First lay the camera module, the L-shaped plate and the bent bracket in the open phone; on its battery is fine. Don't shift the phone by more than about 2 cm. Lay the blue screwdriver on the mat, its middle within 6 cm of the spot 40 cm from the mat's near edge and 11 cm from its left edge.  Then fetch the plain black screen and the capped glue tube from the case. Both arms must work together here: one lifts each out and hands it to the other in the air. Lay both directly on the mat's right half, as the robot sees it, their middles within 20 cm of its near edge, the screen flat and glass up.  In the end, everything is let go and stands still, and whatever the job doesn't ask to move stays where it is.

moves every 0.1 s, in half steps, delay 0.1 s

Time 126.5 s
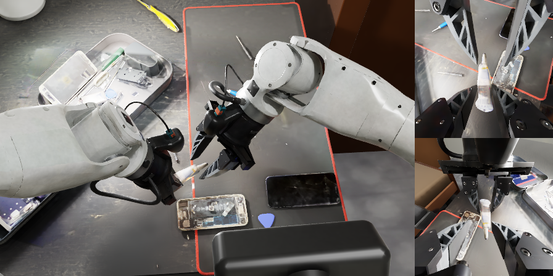C558 R496698358443577470454500589040e594643328 L486705355538591518544499410027e412604300

R489498501 L502502499499508502490
R488500499 L505504497500508500490
R490500499500498500500 L503504497500506500490
R496500499 L499504498
hold
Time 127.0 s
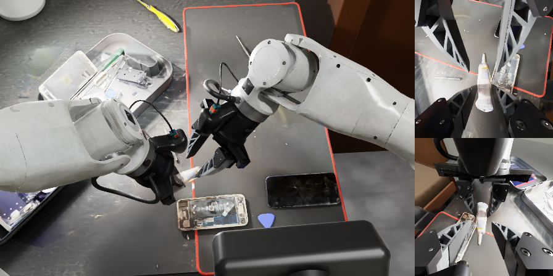C558 R494697358443577470454500589040e592642329 L487705355539590516540499408027e413603301

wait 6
R496514499
R494524498
R494522498
R496518499
R496518499
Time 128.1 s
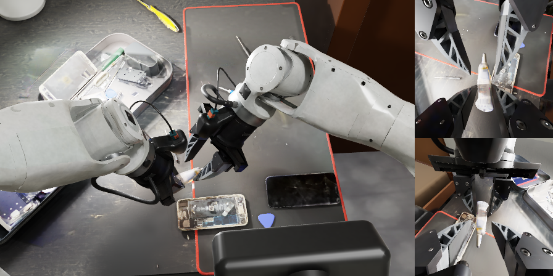C558 R493701358443577470453500588040e591643329 L487706355539591516540499408027e413603301

R499518498
R498514499
R500512500
R500512500
R500514500
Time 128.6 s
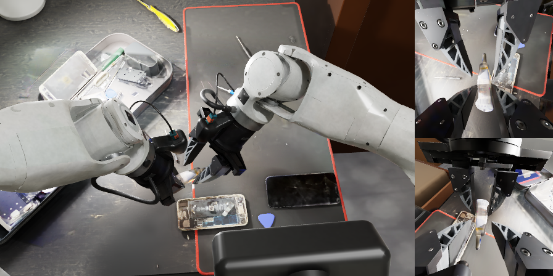C558 R493704358443577470453500588040e591644329 L487706355539591516540499408027e413603301

R500512500
R500508500
hold
hold
hold
R501502498500500500469
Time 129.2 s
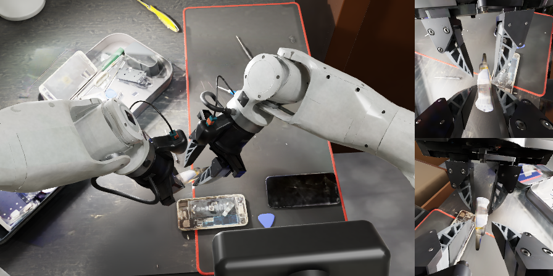C558 R493706358443577470453500588040e591645328 L487706355539591516540499408027e413603301

R501500496500500500469
R501500498500500500484
R502500499500500500492
R501500498500500500492
R500500500500500500492
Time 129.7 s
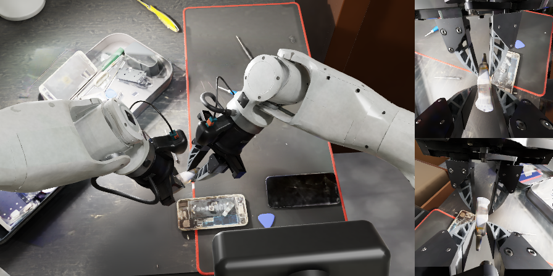C558 R493706357443577470453500588019e591645328 L487706355539591516540499408027e413603301

L500500500500500500516
L500500500500500500516
L500500500500500500511
hold
hold
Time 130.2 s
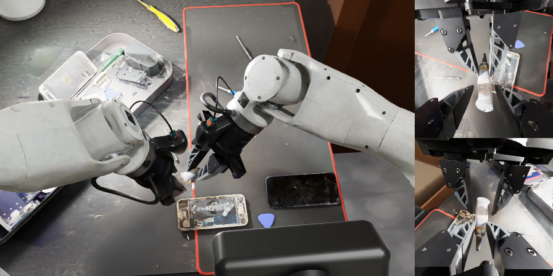C558 R493706357443577470453500588019e591645328 L487706355539591516539499408041e413603301

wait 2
L496492499
L493484496
R512502495 L493482496
R523504492 L495488496
R529504492 L494490498
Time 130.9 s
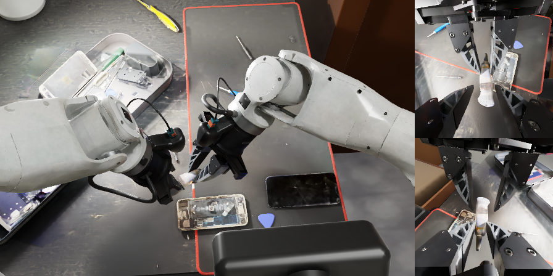C558 R495706356443577470453500588019e592645327 L486703355539591516539499408041e412602300

R529504492 L492490498
R521502493 L494492498
R523502494 L495494496
R526502491 L495496495
R529504492 L493496496
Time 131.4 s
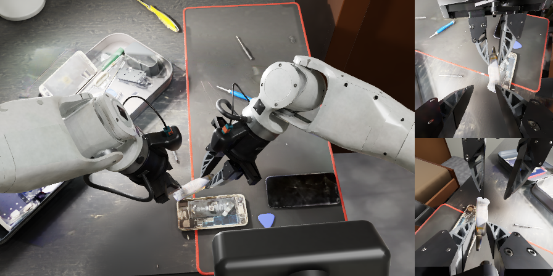C558 R501707354443577470453500588019e598645325 L485701354539591516540499408041e411601298

R527504491 L493494496
R528504489 L493494496
R528504489 L493494496
R530504490 L491496495
R527502491 L493496496
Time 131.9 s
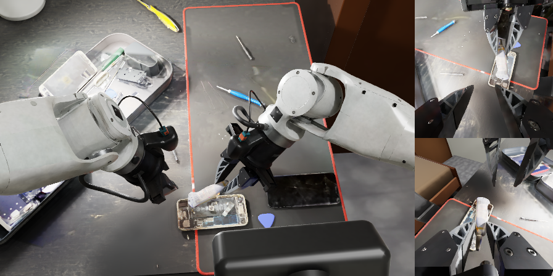C558 R508708351443577470453500588019e604645322 L483700353539591516539499408041e410601296

R518500495 L495496496
R518500495 L495496496
R523502492500502500490 L491496495
R528504489 L489496495
R528502489500504500490 L489494495
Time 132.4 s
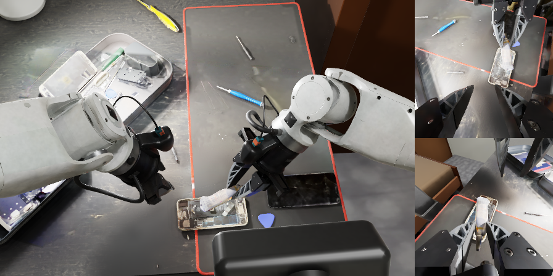C558 R514709349444577470453500588019e609644318 L481699353539591516539499408041e409601294

R528502489e526506476 L491494495
R530504490e524506476 L491494495
R529508485498502501490 L490496493
R524504490 L493496496
R523502492500504500490 L493496496
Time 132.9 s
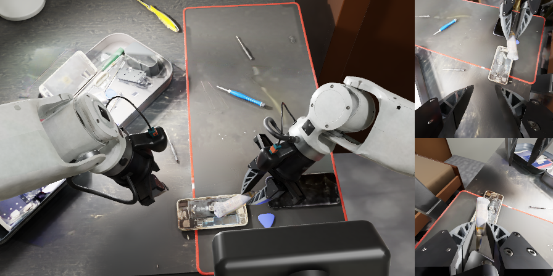C558 R520710347443577471455500589019e614645314 L479698352539591516539499408041e407600291

R524502490 L489494495
R528504489500504500490 L488496492
R528504489500506500490 L489496495
R530504490 L490494493
R528504489498504499490 L489494495
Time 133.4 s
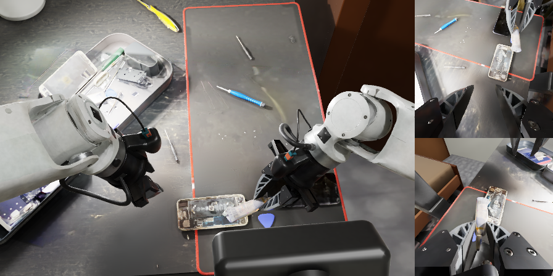C558 R527711344442577473458500591019e620643309 L476697351539591516539499408041e406601288

R528502489500506500490 L487496494
R528502489499506502490 L487498494
R530504490499506502490 L488498492
R530504490500508500490 L490496493
R526502489498506499490 L489496495
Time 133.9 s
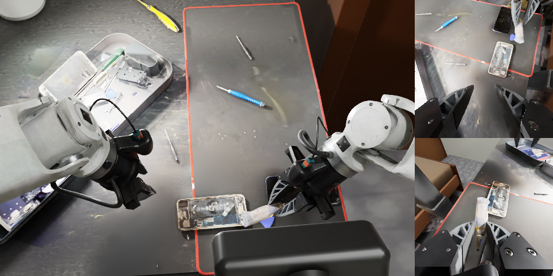C558 R534712342440577476463499593019e625641303 L473697349539591516539499408041e404601285

R526502489498508499490 L487496494
R527502491500510500490 L486498492
R531504488500510500490 L486498492
R528504489500510500490 L486496492
R528504489500510500490 L487496494
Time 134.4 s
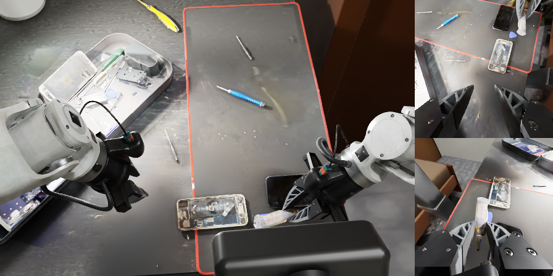C558 R540713340439577481470500595019e630637297 L470696348539591516539499408041e403602281

R528504489500510500490 L487498494
R529504487498512499490 L488498492
R519502491498508499490 L493498496
R519502493500506500490 L491496495
R519502493500508500490 L487496494
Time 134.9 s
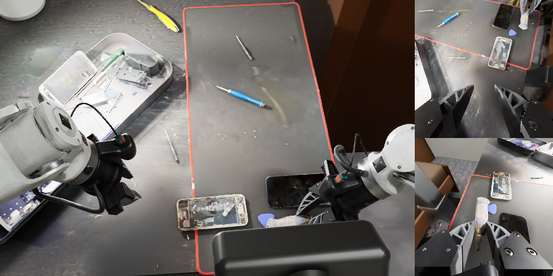C558 R546713338437577486477500597019e633634292 L467696346539591516539499408041e402603277

R524504490500508500490 L487498494
R514502494 L493498496
R512506493498504499490 L495498495
R512506493500506500490 L493498494
R515508492 L491498495
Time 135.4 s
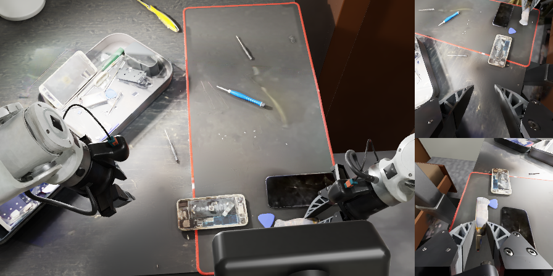C558 R550715337437577489482499598019e635632289 L464695345539591516539499408041e401604274

R510506493498504501490 L493498496
R507506496 L493498496
R507510498 L493498496
R507510498500502500490 L495498496
R507508498 L495498496
